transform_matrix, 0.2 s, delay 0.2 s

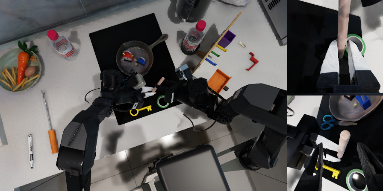R 356 -103 123, 71 50 -50, 19 -82 -54, 40. L 357 -63 76, -14 -88 -46, -96 0 29, 9. Camera 230 24 906, 15 -6 -99, -38 -93 0
right matrix: 0.681 0.193 0.706 0.356 -0.287 -0.817 0.500 -0.103 0.673 -0.543 -0.501 0.123; gripper: 0.040
left matrix: 0.253 -0.958 -0.137 0.357 -0.479 -0.001 -0.878 -0.063 0.840 0.288 -0.459 0.076; gripper: 0.009

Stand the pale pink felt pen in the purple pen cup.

right matrix: 0.676 0.197 0.710 0.364 -0.288 -0.816 0.501 -0.098 0.678 -0.543 -0.495 0.118; gripper: 0.000
left matrix: 0.253 -0.958 -0.137 0.357 -0.479 -0.001 -0.878 -0.062 0.841 0.288 -0.459 0.076; gripper: 0.000
